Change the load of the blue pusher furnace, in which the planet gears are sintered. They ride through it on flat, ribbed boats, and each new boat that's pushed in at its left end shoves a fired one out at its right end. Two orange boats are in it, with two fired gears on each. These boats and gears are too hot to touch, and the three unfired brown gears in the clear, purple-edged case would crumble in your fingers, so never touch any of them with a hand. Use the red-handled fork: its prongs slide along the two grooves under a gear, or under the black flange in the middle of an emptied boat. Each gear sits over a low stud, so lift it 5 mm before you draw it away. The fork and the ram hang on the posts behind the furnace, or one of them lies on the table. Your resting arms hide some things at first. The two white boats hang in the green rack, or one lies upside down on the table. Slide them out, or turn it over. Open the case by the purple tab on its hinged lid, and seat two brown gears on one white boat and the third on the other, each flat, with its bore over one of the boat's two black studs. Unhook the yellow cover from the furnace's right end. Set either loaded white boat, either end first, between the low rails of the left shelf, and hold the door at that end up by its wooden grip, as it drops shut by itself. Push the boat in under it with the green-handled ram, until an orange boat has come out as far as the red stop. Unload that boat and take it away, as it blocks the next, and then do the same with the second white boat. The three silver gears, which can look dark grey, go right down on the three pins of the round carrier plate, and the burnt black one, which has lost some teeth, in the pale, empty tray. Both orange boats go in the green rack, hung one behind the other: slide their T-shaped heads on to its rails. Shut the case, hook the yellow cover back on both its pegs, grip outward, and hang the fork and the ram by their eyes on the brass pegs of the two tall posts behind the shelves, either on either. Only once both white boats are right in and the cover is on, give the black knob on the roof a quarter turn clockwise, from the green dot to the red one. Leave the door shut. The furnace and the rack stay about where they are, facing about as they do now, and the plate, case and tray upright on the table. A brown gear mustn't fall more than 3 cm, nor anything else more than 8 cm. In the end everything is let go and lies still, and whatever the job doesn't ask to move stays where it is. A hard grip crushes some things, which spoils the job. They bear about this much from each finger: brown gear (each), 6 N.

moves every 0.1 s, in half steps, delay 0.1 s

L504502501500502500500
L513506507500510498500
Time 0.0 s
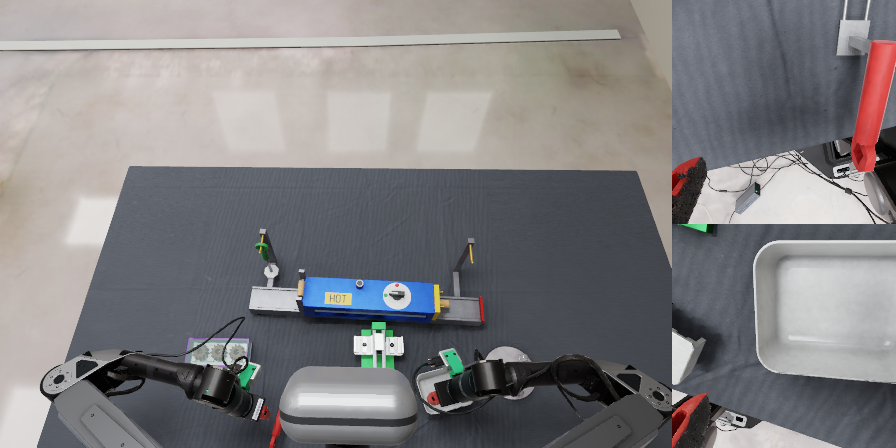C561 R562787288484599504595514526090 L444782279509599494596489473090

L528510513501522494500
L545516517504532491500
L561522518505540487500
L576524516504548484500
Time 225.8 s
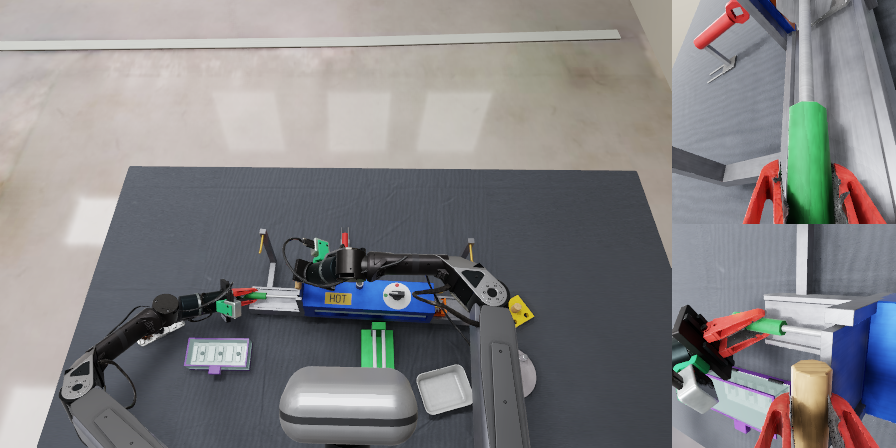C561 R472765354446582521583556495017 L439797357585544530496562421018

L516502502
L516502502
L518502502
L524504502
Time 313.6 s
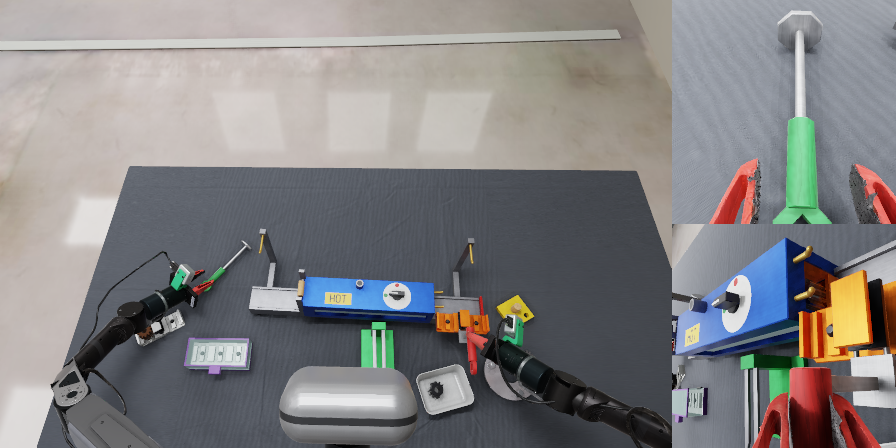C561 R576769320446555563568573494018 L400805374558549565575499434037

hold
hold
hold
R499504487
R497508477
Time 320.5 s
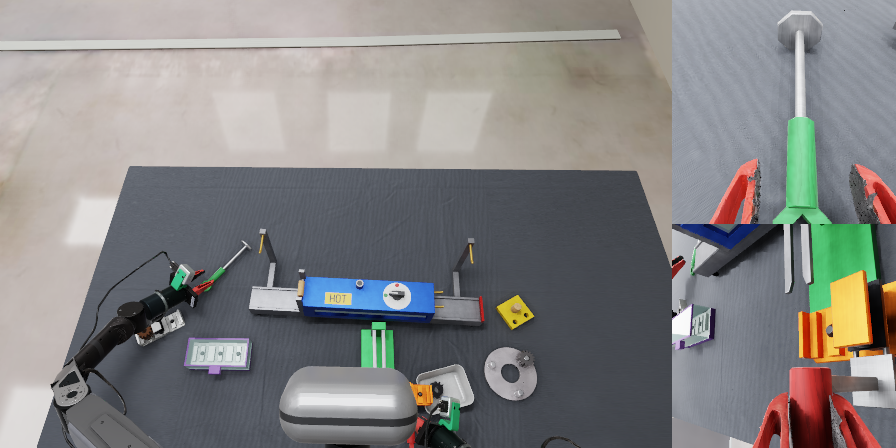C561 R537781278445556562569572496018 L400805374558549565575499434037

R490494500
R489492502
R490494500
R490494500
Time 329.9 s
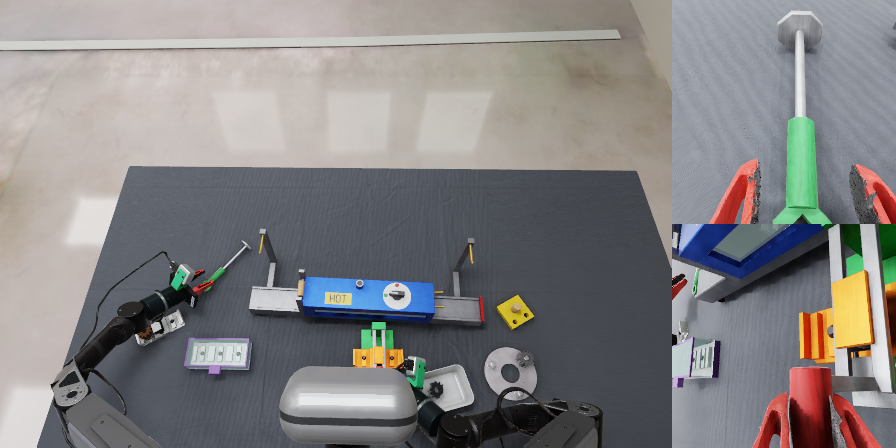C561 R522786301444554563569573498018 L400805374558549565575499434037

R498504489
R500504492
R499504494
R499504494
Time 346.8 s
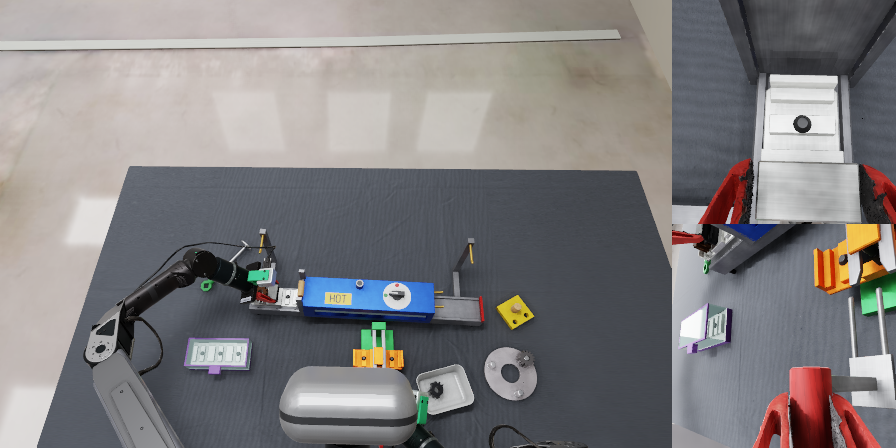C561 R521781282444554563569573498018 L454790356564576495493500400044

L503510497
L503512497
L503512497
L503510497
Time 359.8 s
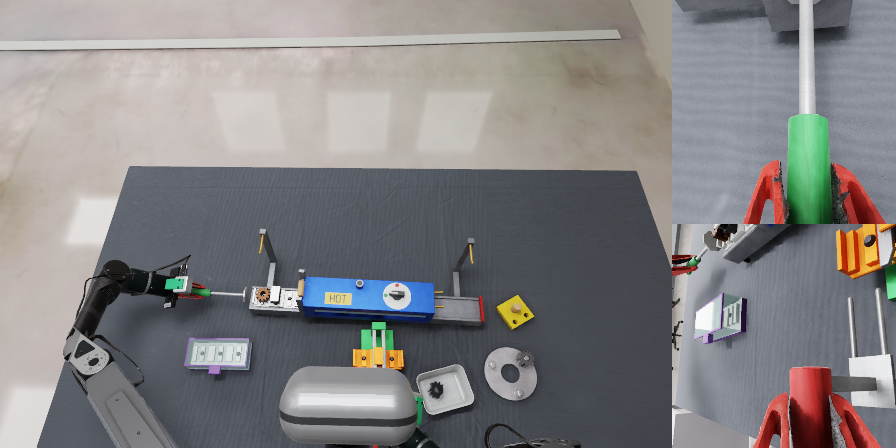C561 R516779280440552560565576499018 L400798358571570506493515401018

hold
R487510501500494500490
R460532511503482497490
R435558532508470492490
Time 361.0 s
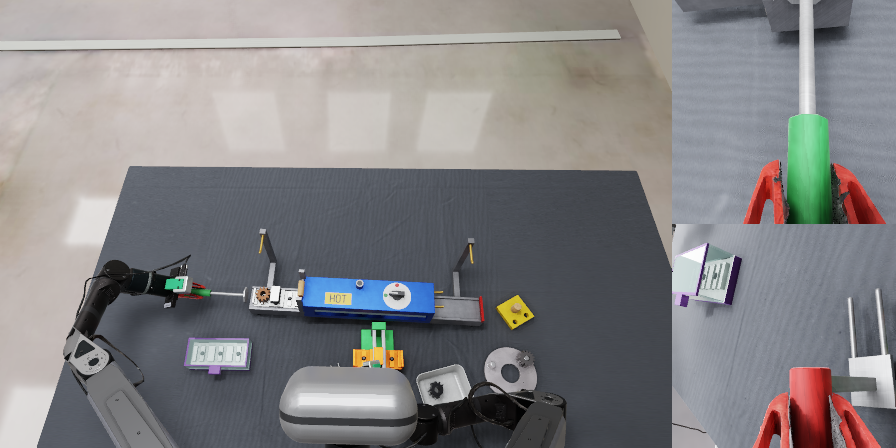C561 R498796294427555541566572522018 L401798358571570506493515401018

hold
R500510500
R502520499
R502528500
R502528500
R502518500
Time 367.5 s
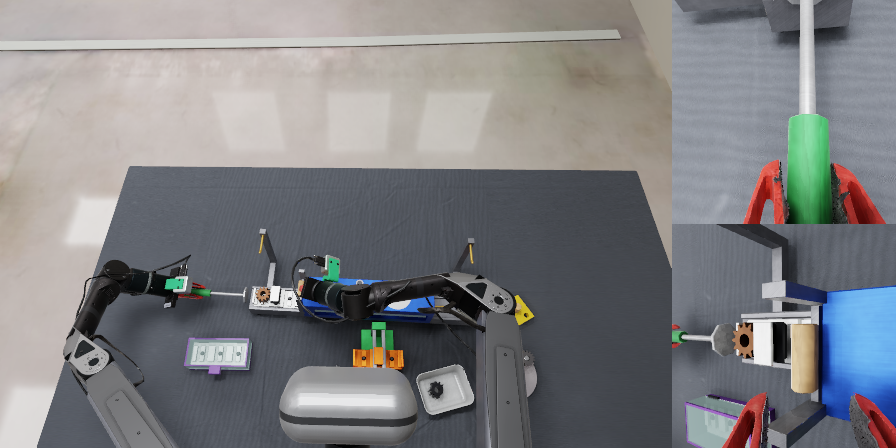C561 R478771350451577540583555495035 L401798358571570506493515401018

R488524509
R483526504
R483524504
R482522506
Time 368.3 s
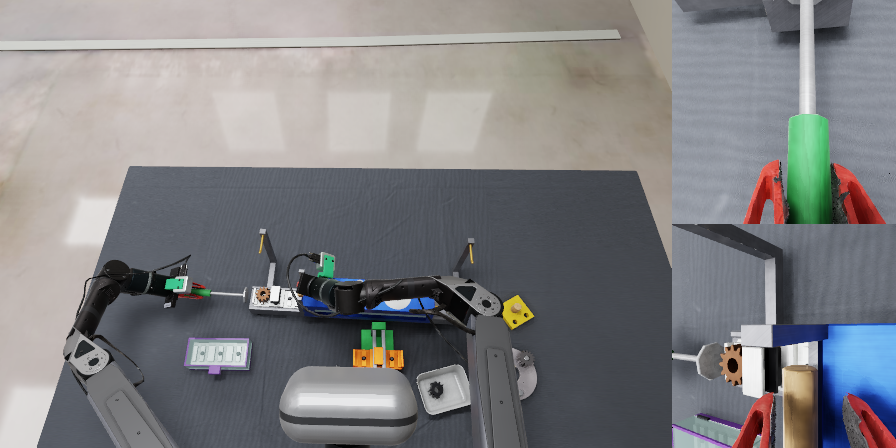C561 R474778355452578541583555494031 L401798358571570506493515401018

R492506498
R492506498
R495506497
R495504497
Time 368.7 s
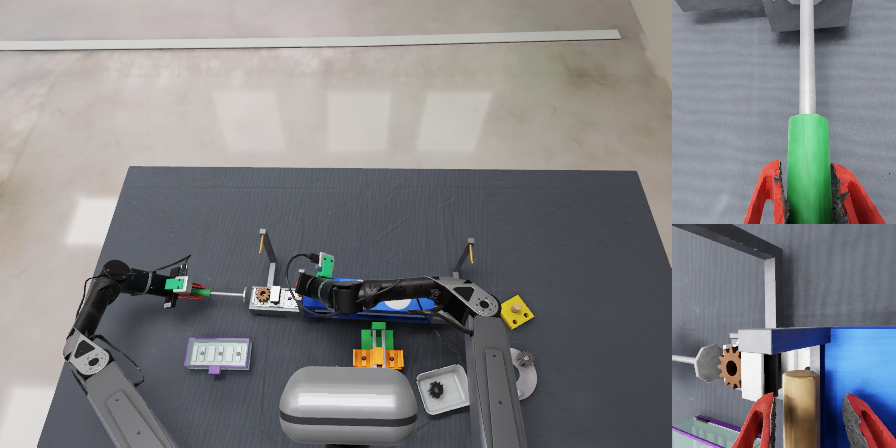C561 R473779355452578541583555494031 L401798358571570506493515401018

R495504497500500500470
R495502495502500500470
R499504496500500500484
R501504496500500500484
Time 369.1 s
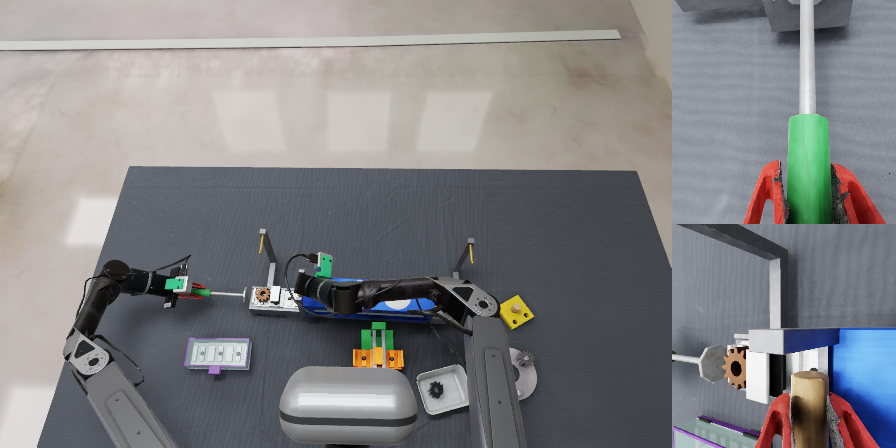C561 R472778356451577541583556495017 L401798358571570506493515401018

R500504498498500500484
R501492496
R501478496
R502474499
R503470495
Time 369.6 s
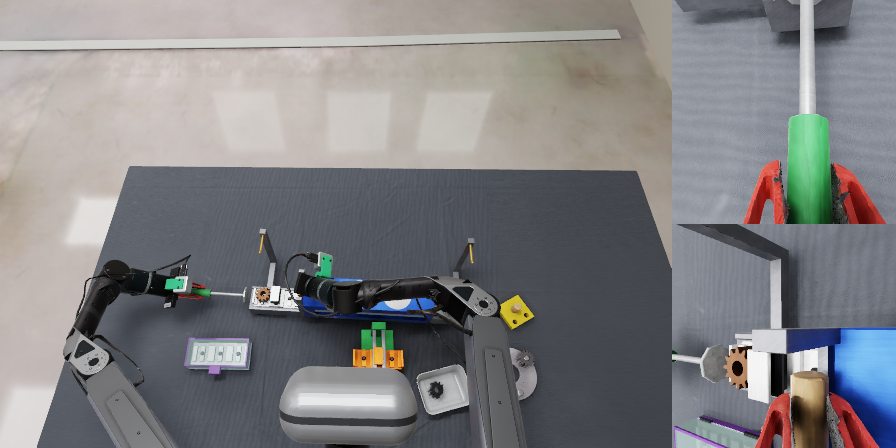C561 R472777356451577541583555495017 L401798358571570506493515401018

R503466497
R501472494
R499470494
R501466496
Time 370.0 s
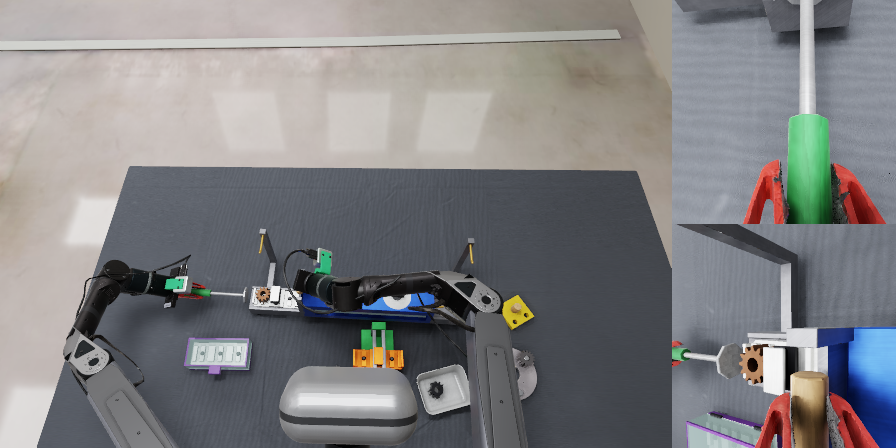C561 R472772356451577541583555495017 L401798358571570506493515401018

R501472494
R499472494
R499468494
R499470494
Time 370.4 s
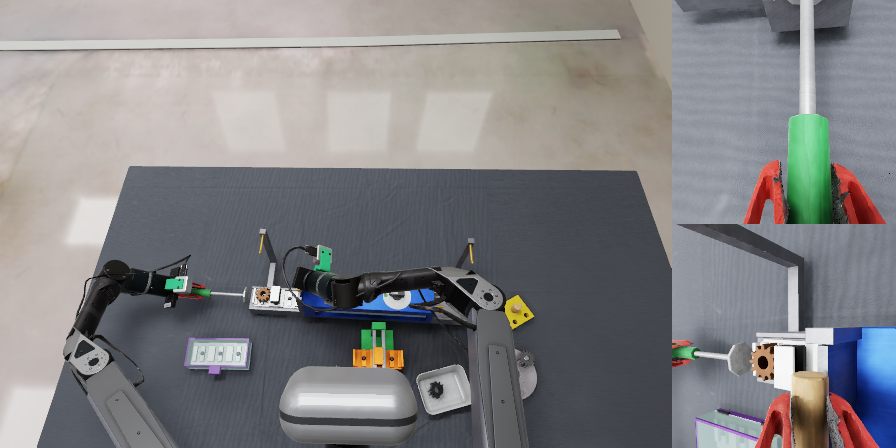C561 R472768356451577541583555495017 L401798358571570506493515401018

R499482494
R499492494
R501494496
R501494496
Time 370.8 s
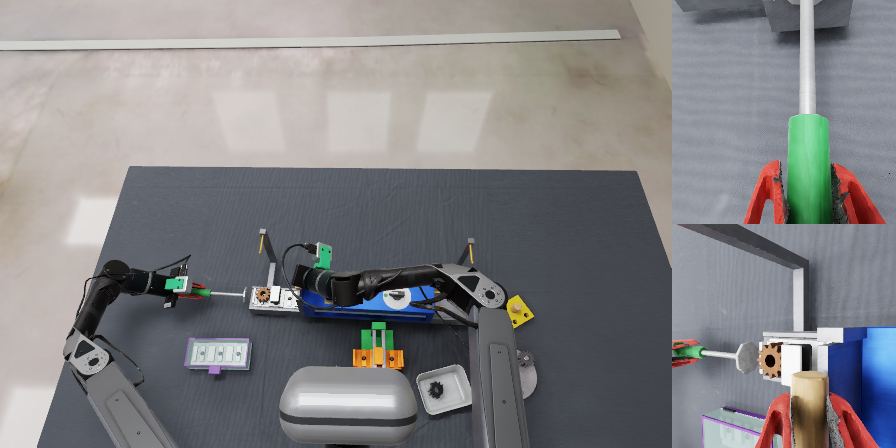C561 R472765356451577541583555495017 L401798358571570506493515401018

R501494496
R499496494
R499498494
R499500494
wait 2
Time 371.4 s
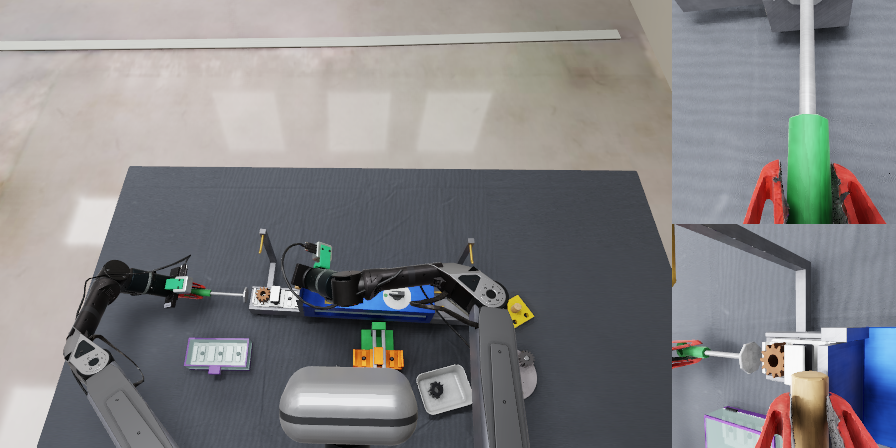C561 R472764356451577541583556495017 L401798358572570506493515401018

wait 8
L507500497499498498490
L513500497
L513502495
L512504494
L509504496
L509504496
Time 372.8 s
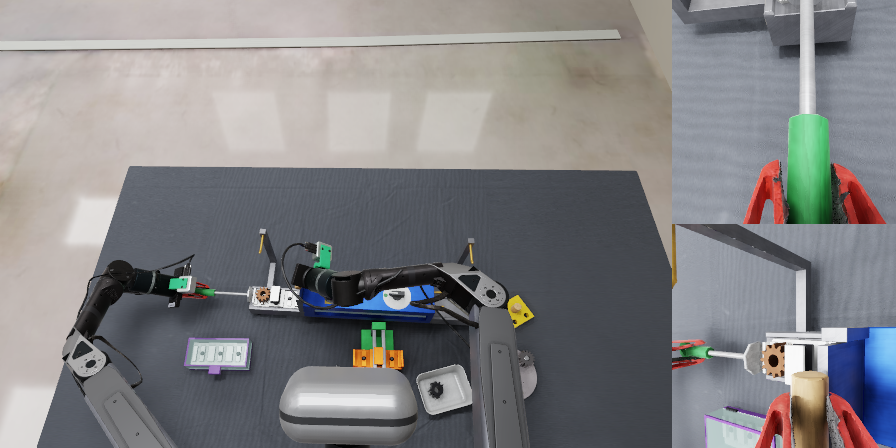C561 R472764356451577542583556495017 L404797358572569506494515401018

L515504495
L520504494
L524504495
L528504496
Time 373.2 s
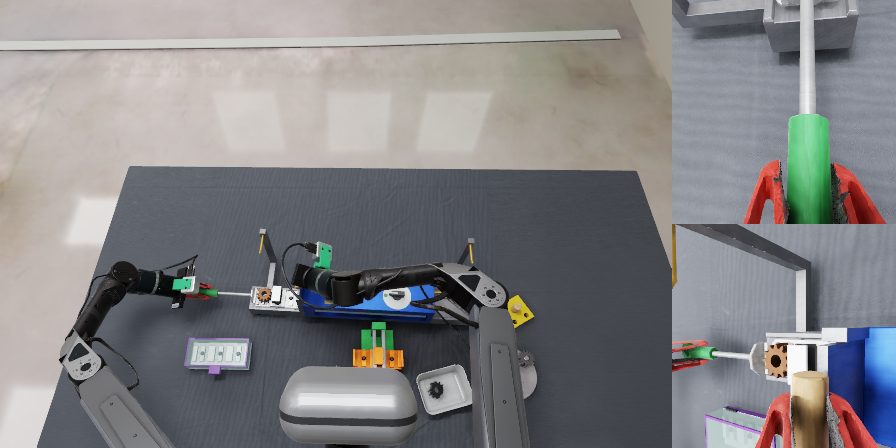C561 R472764356451577542583556495017 L407797358572569507495515401018

L528504496
L526504496
L524504495
L522504495
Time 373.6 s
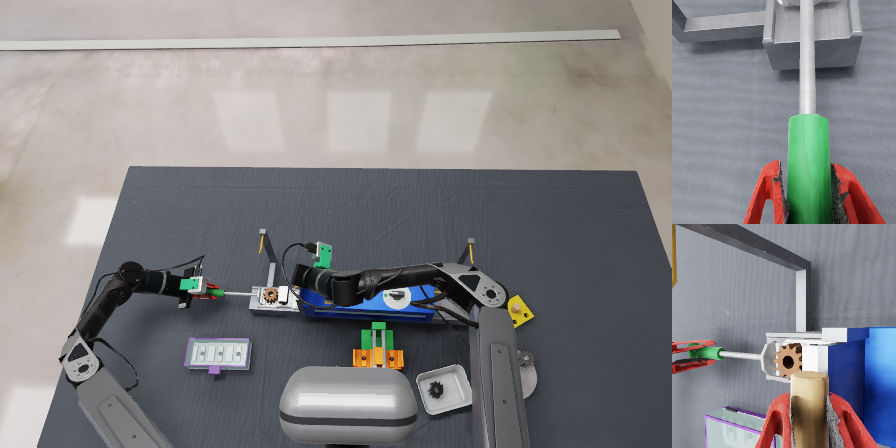C561 R472764356451577542583556495017 L411797358572569507494516401018

L522504495
L524504495
L524506495
L524506495
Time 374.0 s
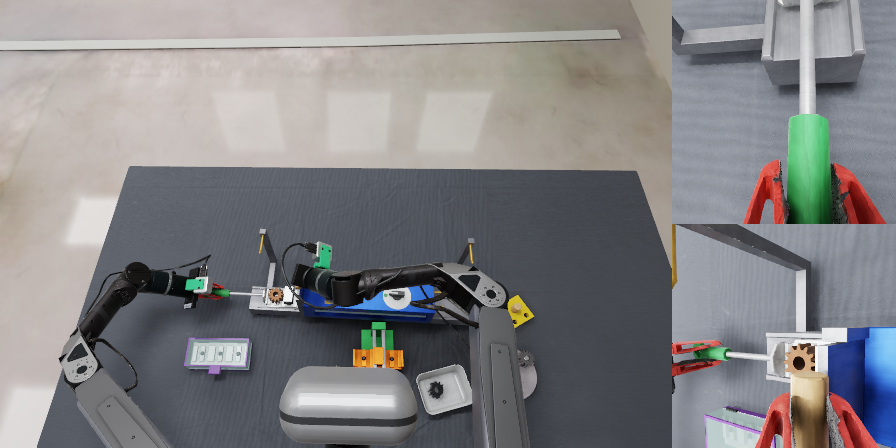C561 R472764356451577542583556495017 L415797358572569507494516401018

L526506494
L526506494
L528504492
L528506492
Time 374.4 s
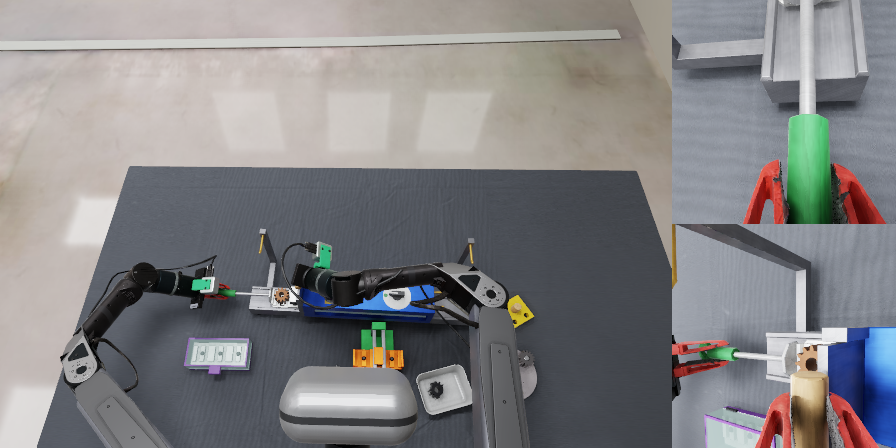C561 R472764356451577542583556495017 L419797358572569507495516401018

L530506495
L530506495
L532504495
L534504494
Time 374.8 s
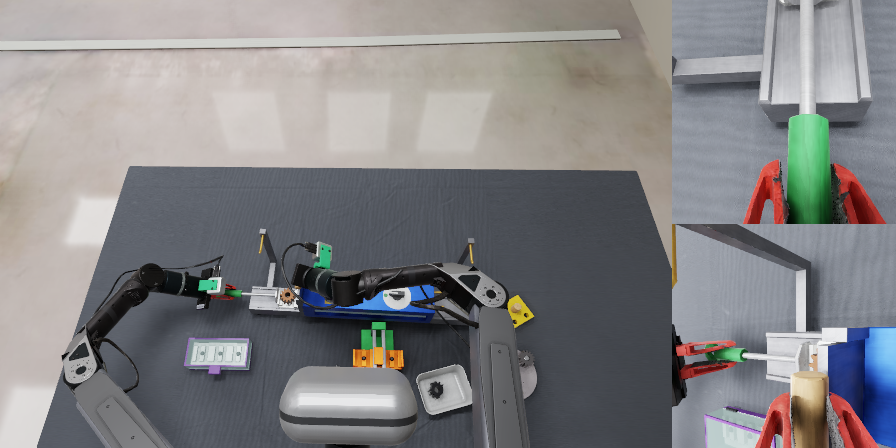C561 R472764356451577542583556495017 L423797358572569507495516401018

L526504494
L524504495
R499502496 L524506495
L524506495
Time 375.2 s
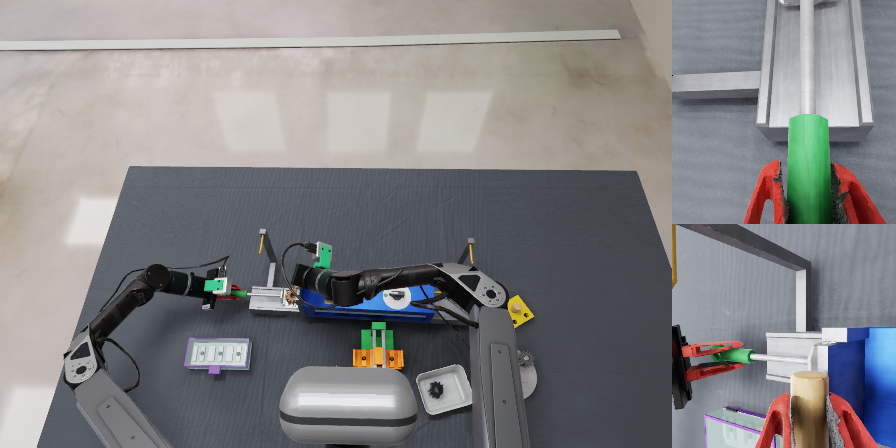C561 R472764356451577542583556495017 L427797357572569507495516401018

L524504495
L524506495
L522506495
L522504495
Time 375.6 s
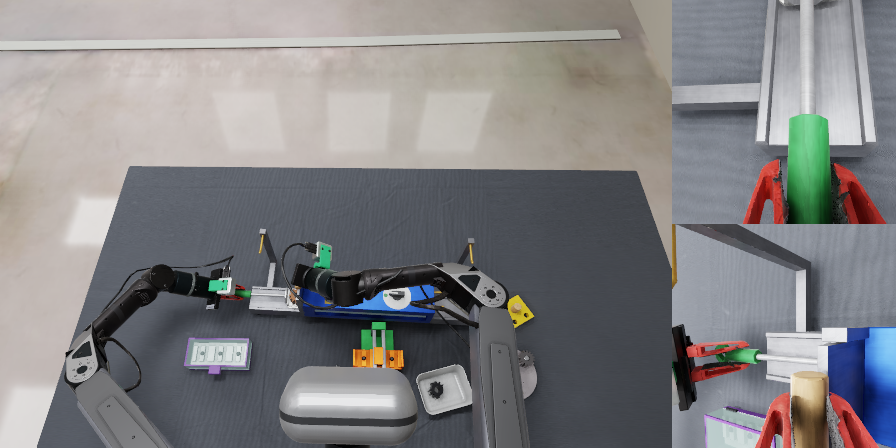C561 R472764356451577542583556495017 L430797357572569507495516401018

L520504494
L518506494
L517506496
L519504496
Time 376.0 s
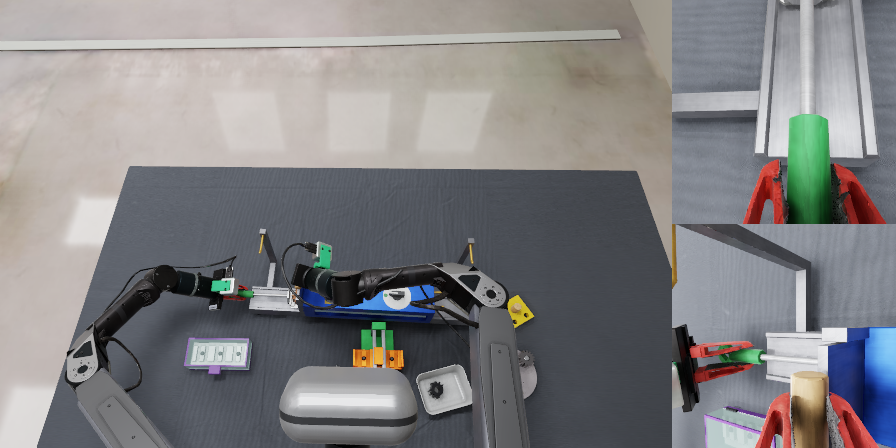C561 R472764356451577542583556495017 L431797357571570507495516401018

L522504495
L524504495
L524502495
L526502494
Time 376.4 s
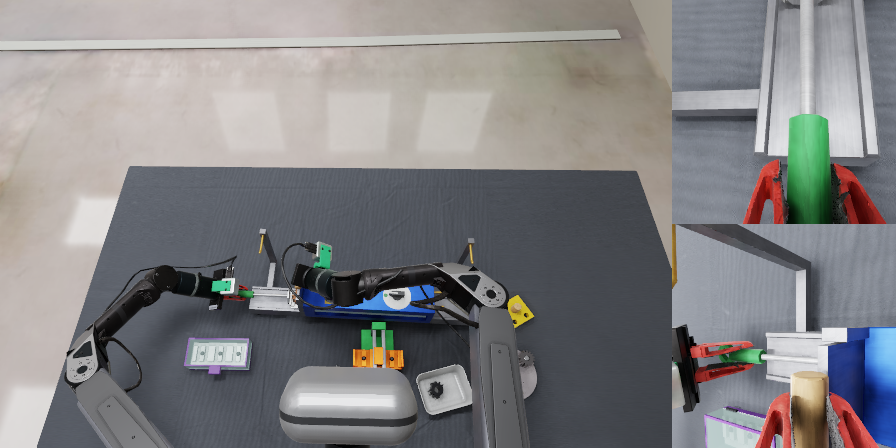C561 R472764356451577542583556495017 L431798357571570508495516401018

L528502494
L530502495
L530502495497504495490
L530502495497504495490
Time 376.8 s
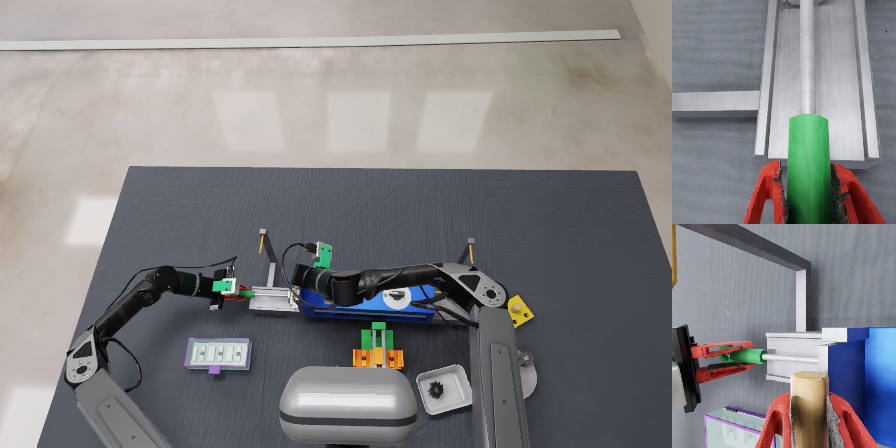C561 R472764356451577542583556495017 L431798357571570508495516401018

L532502493
L534502494
L534502494
L534502494
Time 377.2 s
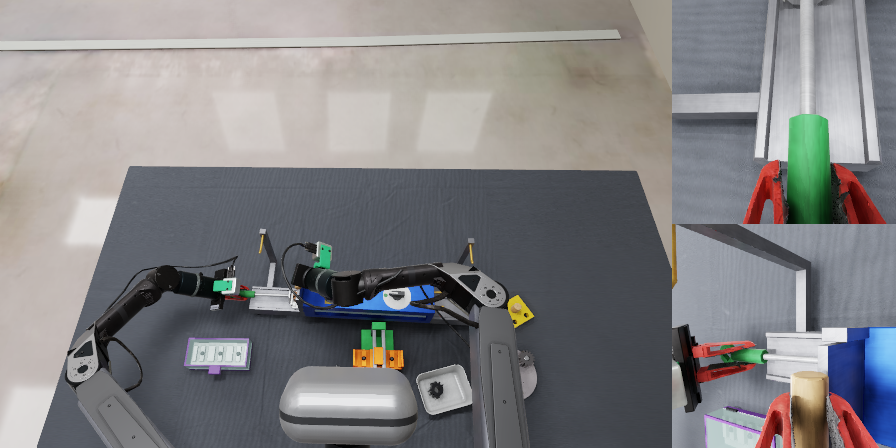C561 R472764356451577542583556495017 L432798357571570508495515401018

L534502494
L532502493
L530502493
L530502493
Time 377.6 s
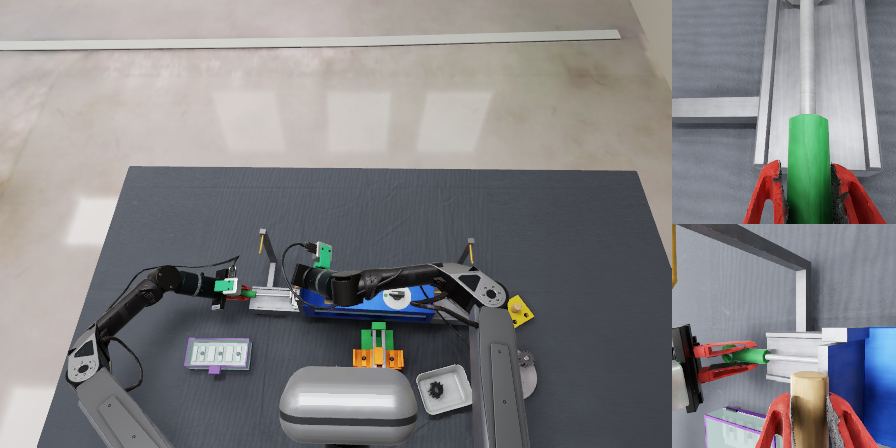C561 R472764356451577542583556495017 L433798357571570508495516401018

L528502492
L524502493
L515500495
L507500497
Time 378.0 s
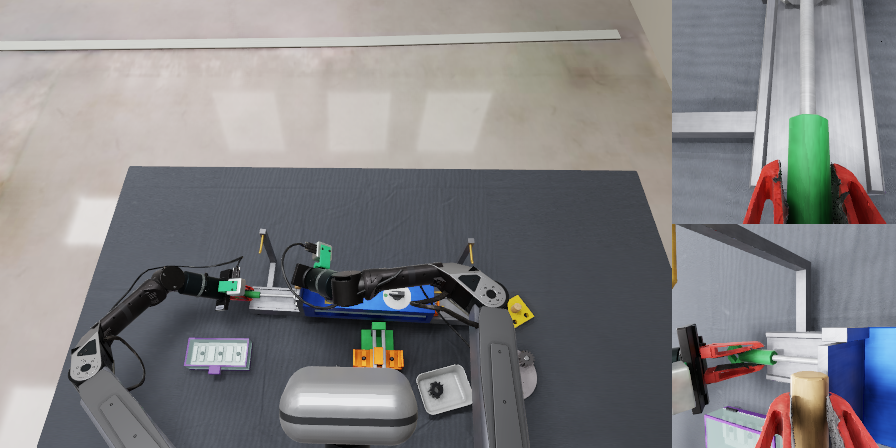C561 R472764356451577542583556495017 L436798357572569507495515401018

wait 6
L502498499
L502496499501500502490
L504496499
L504496501
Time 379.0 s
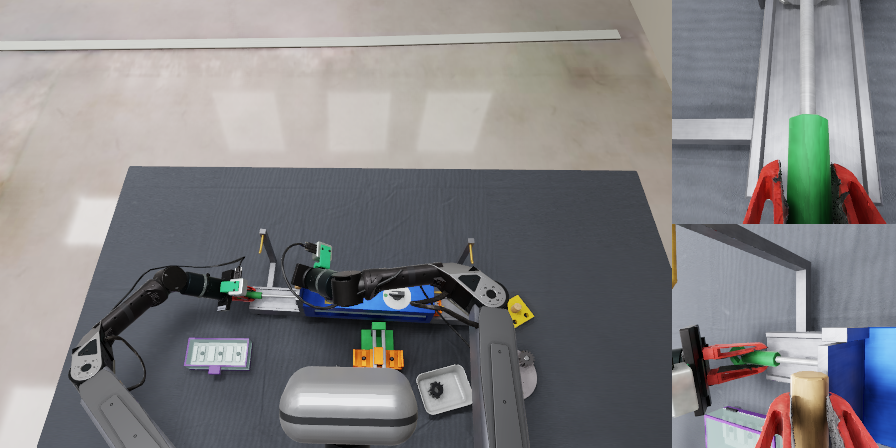C561 R472764356451577542583556495017 L437798356572569506495515401018

L501496502
L502498500
L508498502
L512498501
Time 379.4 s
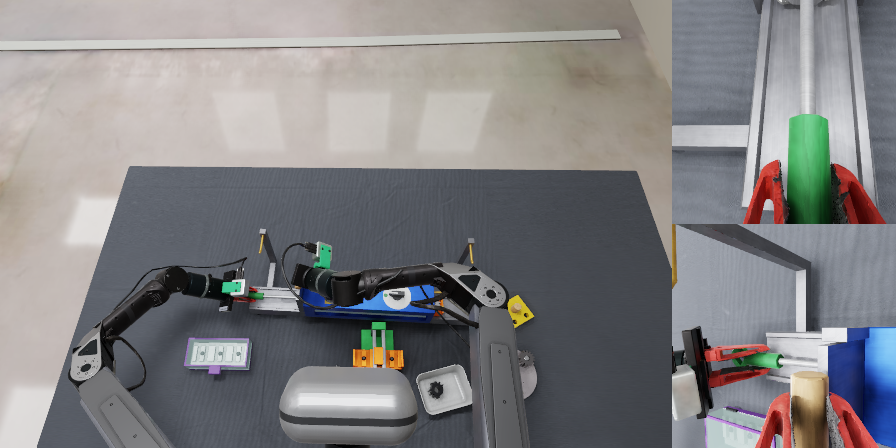C561 R472764356451577542583556495017 L438798356572569506495515401018

L514498501
L514498503
L514498503
L514498503
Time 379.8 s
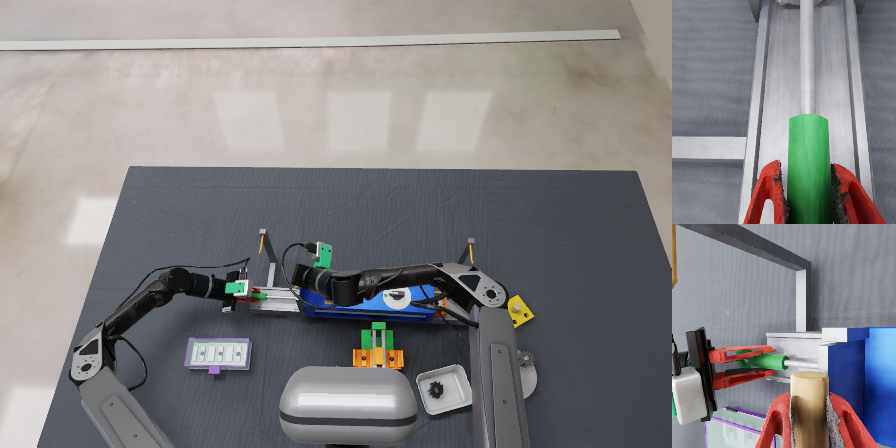C561 R472764356451577542583556495017 L440798355572569506495515401018

L512500503
L511500505
L518500504
L524500503
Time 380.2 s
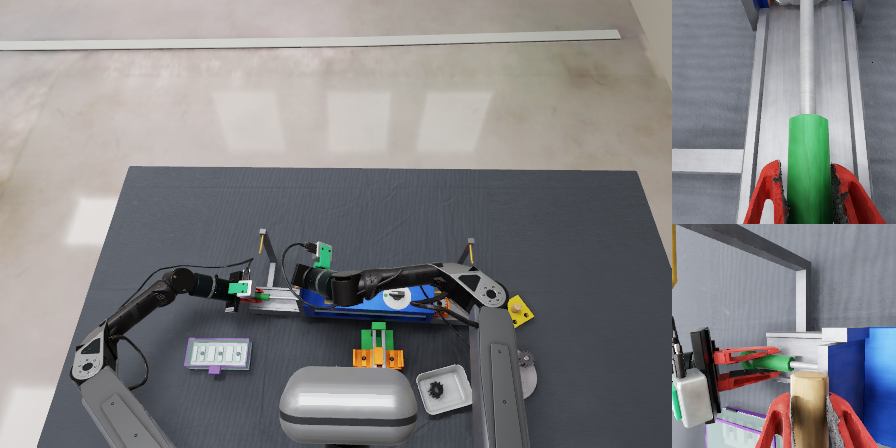C561 R472764356451577542583556495017 L443798355572569506494514401018

L530498503
L530498503
L528498502
L528500504
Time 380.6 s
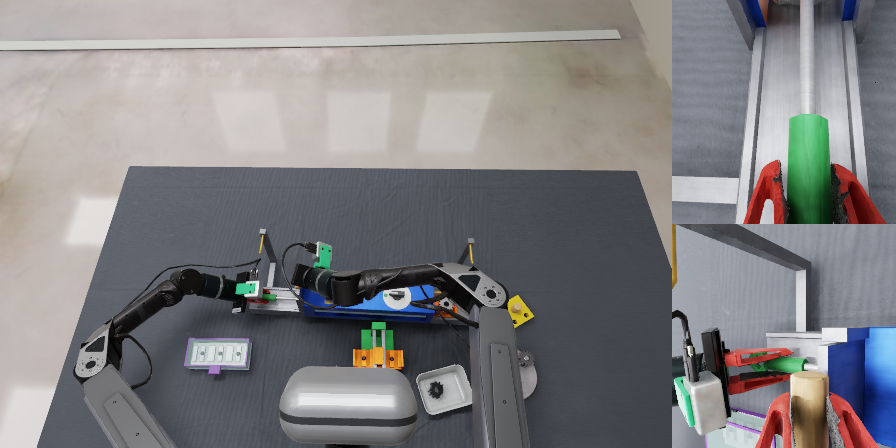C561 R472764356451577542583556495017 L448798354572569506494514401018

L528500504
L528500504
L528500504
L525500506
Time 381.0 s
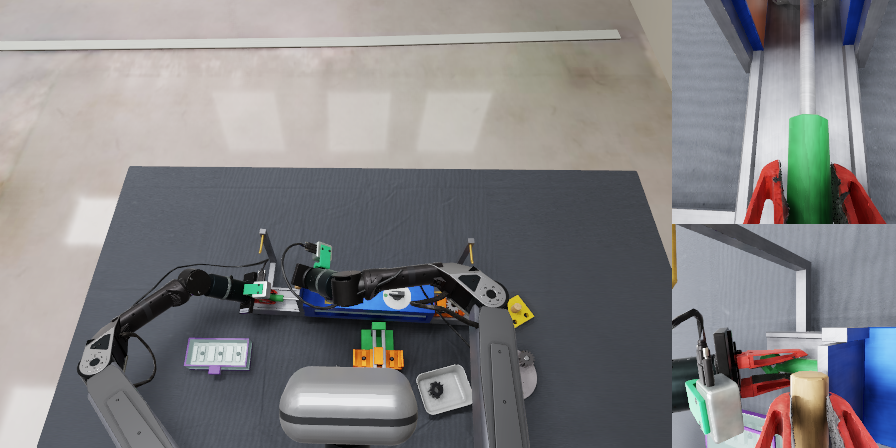C561 R472764356451577542583556495017 L453798354572570506494514401018

L517500506
L515500506
L515500506
L517500506
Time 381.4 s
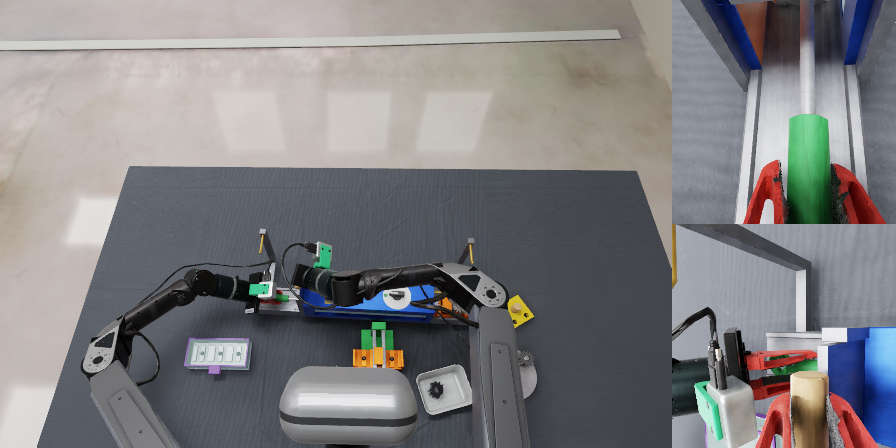C561 R472764356451577542583556495017 L456798354572570505494514401018

L517500506
L517498506
L515500506
L513500507
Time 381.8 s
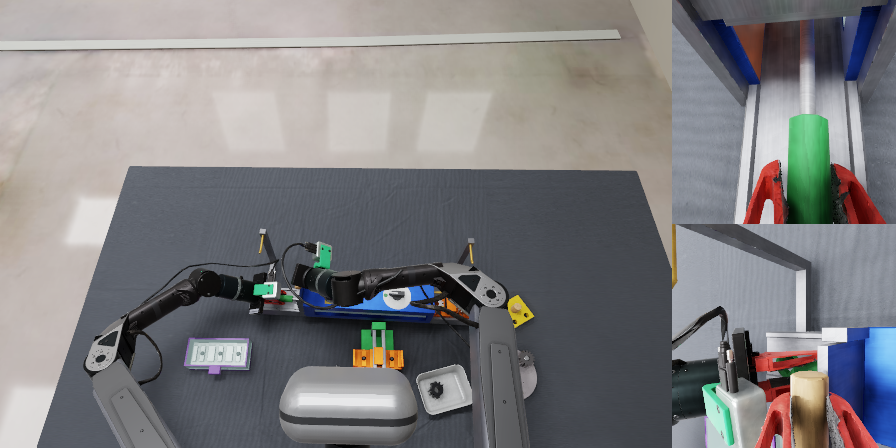C561 R472764356451577542583556495017 L459798354572570505494514401018

L509500506
L509500506
L509500506
L509500506
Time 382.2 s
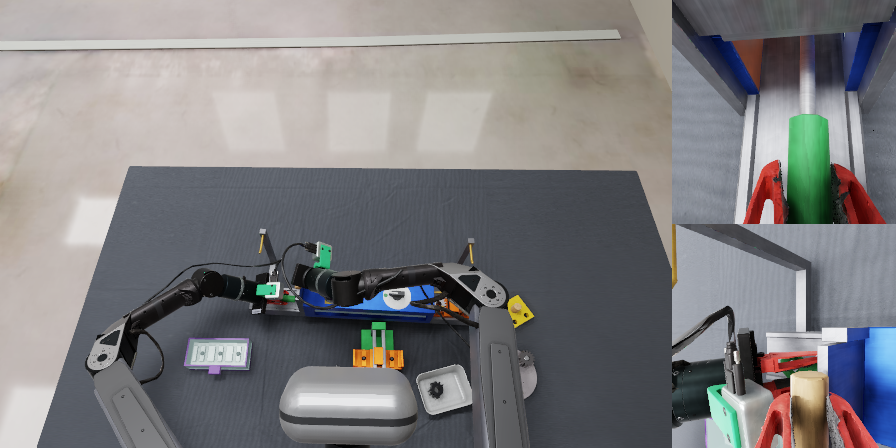C561 R472764356451577542583556495017 L461798353572570505494514401018

L508500508
L508500508
L506500508
L506500508
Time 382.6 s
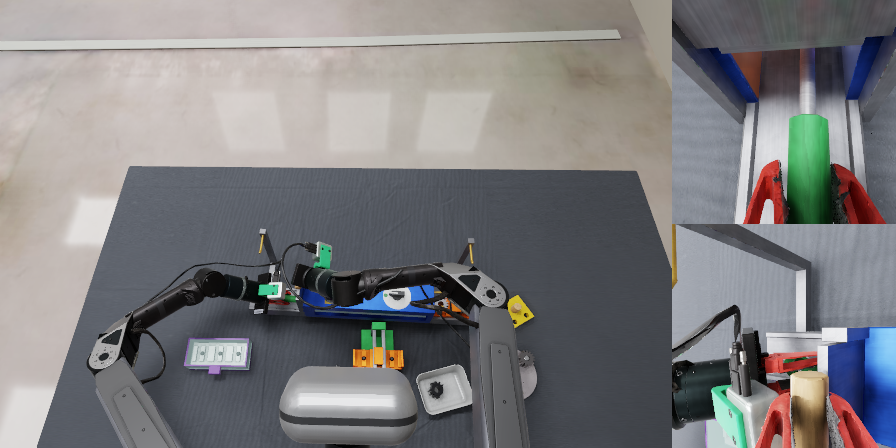C561 R472764356451577542583556495017 L462798353572570505493514401018

L506500508
L506500508
L506500508
L506500508
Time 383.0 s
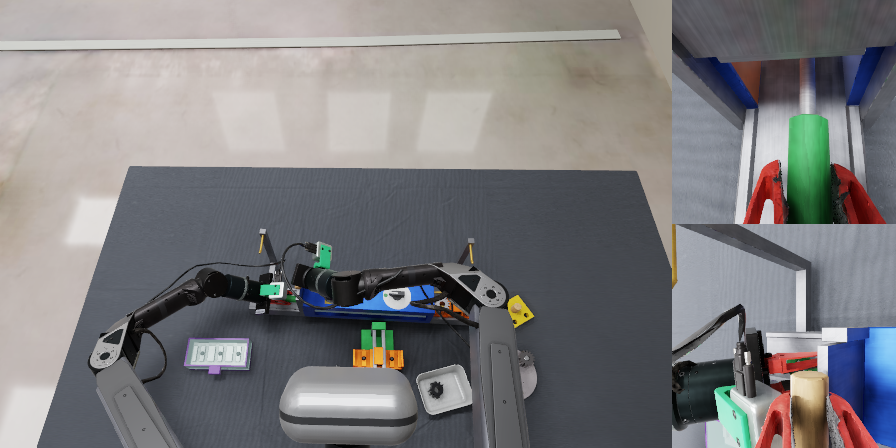C561 R472764356451577542583556495017 L463798353572570505493514401018

L504500507
L504500507
L506500508
L508500508
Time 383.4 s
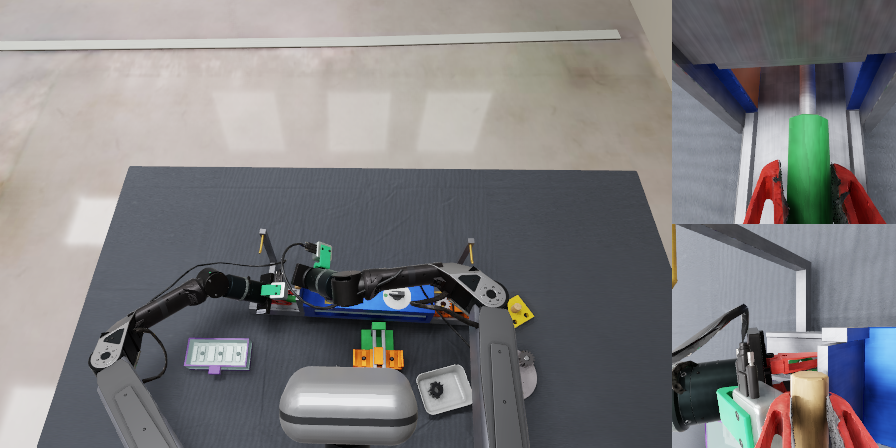C561 R472764356451577542583556495017 L463798353572570505493514401018

L509500506
L511498507
L508498508
L508498508
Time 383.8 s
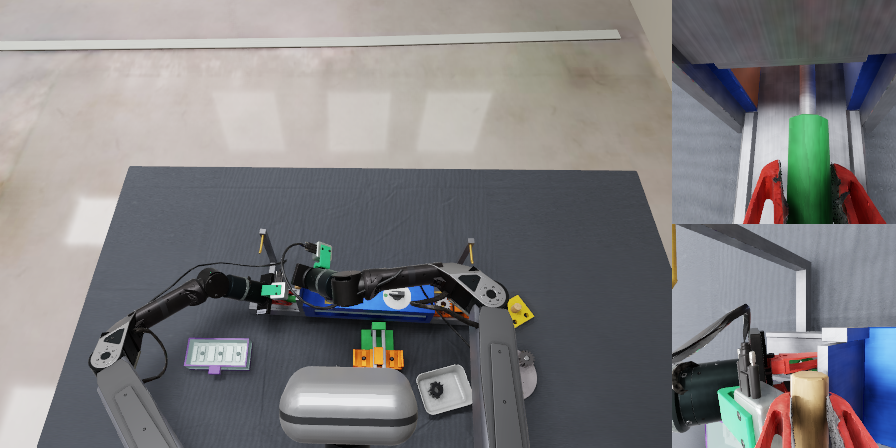C561 R472764356451577542583556495017 L464798353571570505494514401018

L506498508
L504498507
L504498507
L504498507
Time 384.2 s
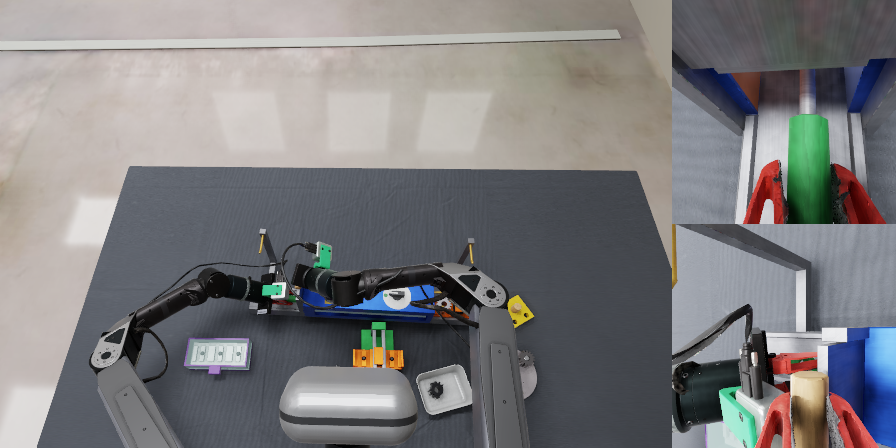C561 R472764356451577542583556495017 L464798353571570506493514401018

L505498505
L505498505
L505498505
L505498505
L505498505
L505498505
L505498505
L505498505
L505498505
L495498505
L484500507
L476498507
L466498506
L457500507
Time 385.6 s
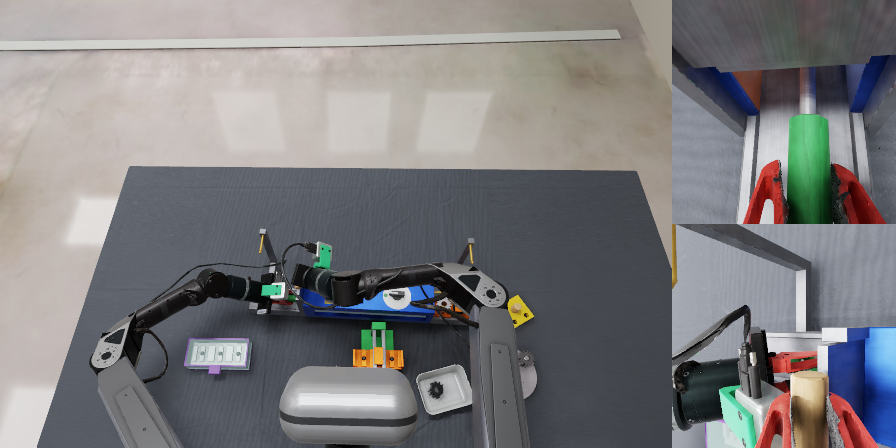C561 R472764356451577542583556495017 L464798354573569506493515401018

L449502507499496506490
L440502509499496506490
L437502508499496506490
L433504505498496508490
